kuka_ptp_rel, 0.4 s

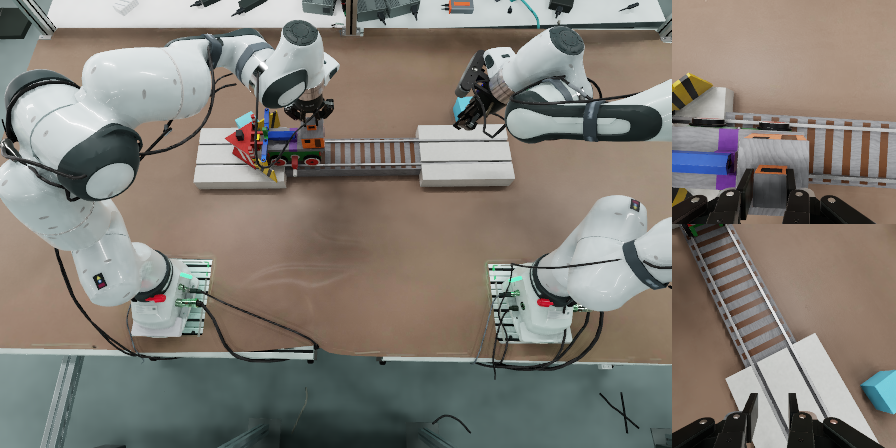R joints 62 -28 -38 -154 -12 148 -29, 400 -298 253, 17 28 -95, 89 -45 2, 29. L joints -61 10 16 -119 3 132 -53, 423 110 219, 12 2 -99, 7 -100 -1, 29. Camera -248 14 1157, 36 2 -93, 1 -100 -2

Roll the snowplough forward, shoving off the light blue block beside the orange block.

R: PTP_REL {A1 0.22, A2 -0.10, A3 -0.34, A4 0.08, A5 -0.10, A6 -0.07, A7 -0.15}
R: GRIP(28.4)
L: PTP_REL {A1 1.56, A2 -4.93, A3 1.71, A4 -6.16, A5 1.12, A6 1.55, A7 2.84}
L: GRIP(28.8)
